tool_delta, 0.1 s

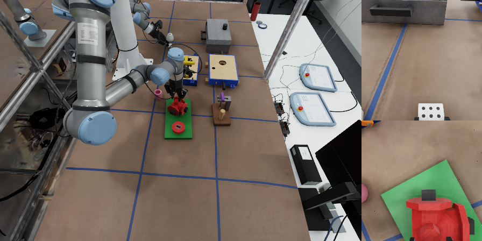R -18 857 769, 1 100 0, 89 -1 -45, 42. L -101 939 1448, 71 71 2, 3 0 -100, 34. Camera 986, 1 82 58, 100 -1 0

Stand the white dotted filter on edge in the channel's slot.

R500500500500500500499 L501500499500500500466
